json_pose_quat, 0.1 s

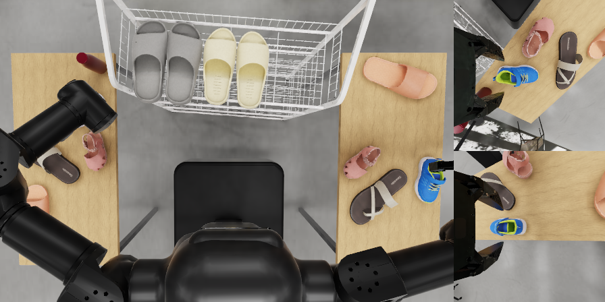R 173 -725 15, -25 1 -97, -6 -100 0, 86. L 388 492 12, 10 41 -91, 72 60 35, 86. Camera 301 7 1109, -6 1 -100, 1 -100 -1
{"right": {"position": [0.173, -0.725, 0.015], "rotation": [0.003, -0.991, 0.031, 0.128], "gripper": 0.086}, "left": {"position": [0.388, 0.492, 0.012], "rotation": [0.040, -0.396, -0.892, -0.213], "gripper": 0.086}}

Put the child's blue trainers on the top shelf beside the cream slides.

{"right": {"position": [0.164, -0.725, -0.008], "rotation": [0.003, -0.991, 0.031, 0.130], "gripper": 0.087}, "left": {"position": [0.385, 0.503, -0.010], "rotation": [0.045, -0.393, -0.894, -0.212], "gripper": 0.087}}
